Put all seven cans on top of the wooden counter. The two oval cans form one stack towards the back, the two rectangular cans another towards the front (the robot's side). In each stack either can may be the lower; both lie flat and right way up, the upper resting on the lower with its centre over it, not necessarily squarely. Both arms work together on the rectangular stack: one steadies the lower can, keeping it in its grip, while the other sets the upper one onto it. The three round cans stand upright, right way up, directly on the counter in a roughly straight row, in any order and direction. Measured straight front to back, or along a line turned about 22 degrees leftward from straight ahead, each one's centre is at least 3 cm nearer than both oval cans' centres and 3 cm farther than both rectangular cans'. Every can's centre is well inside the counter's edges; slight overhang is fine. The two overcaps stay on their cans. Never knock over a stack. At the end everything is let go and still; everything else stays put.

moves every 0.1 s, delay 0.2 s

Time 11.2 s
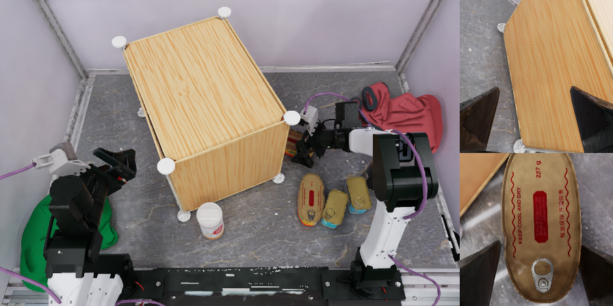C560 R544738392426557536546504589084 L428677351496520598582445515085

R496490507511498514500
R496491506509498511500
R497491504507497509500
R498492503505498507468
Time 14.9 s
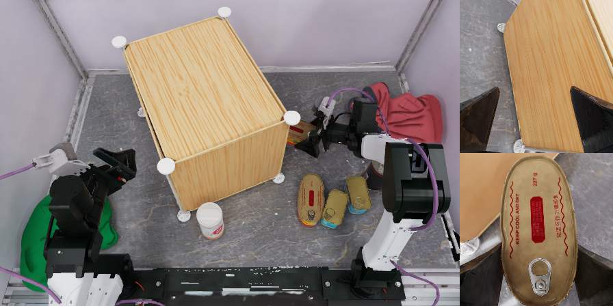C560 R544722393416535541545502589068 L428677351496520598582445515085

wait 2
R501490502
R501479503499501500490
R500460508500503500490
R500442513501504500490
R499425518502506500490
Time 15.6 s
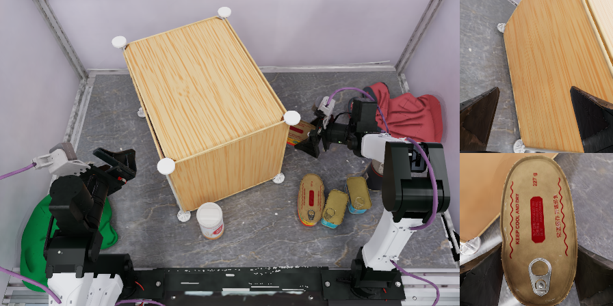C560 R544722394416536541545503589068 L428677351496520598582445515085

R499415521502508499490
R497414520501510499490
R494419517498511499490
R490425513496513500490
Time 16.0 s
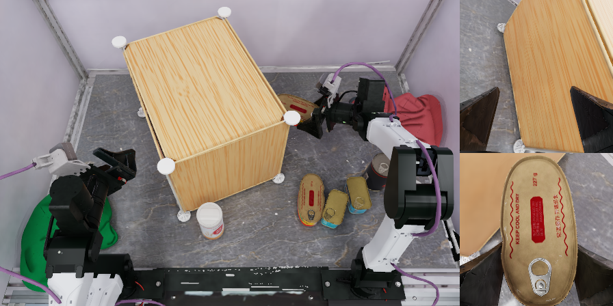C560 R544703401418534545548500588068 L428677351496520598582445515085

R488426513495515500490
R484426511496517500490
R480425511496519500490
R471431508497522500490
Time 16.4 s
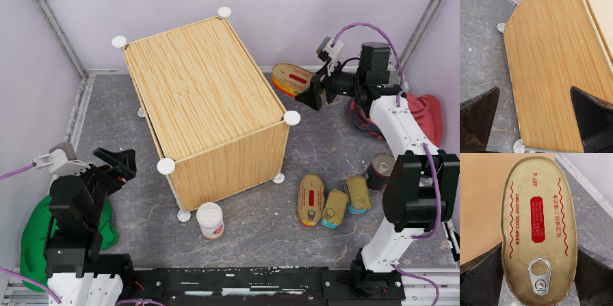C560 R541681408422534552556500583068 L428677351496520598582445515085

R464439505496524500490
R461459502495523500490
R464475501495521500490
R469486503495521500490
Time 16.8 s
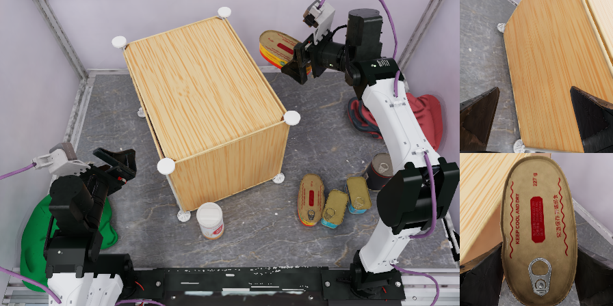C560 R529658410429533562565499576068 L428677351496520598582445515085

R485493506496518499490
R483490506499517500490
R479485504502516500490
R474481503504516501490
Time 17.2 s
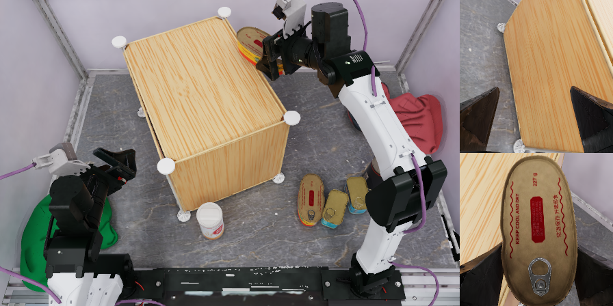C560 R515655408436539566573503569068 L428677351496520598582445515085

R463480503505514501490
R462482506505513502490
R476485510505513502490
R484491517505513502490
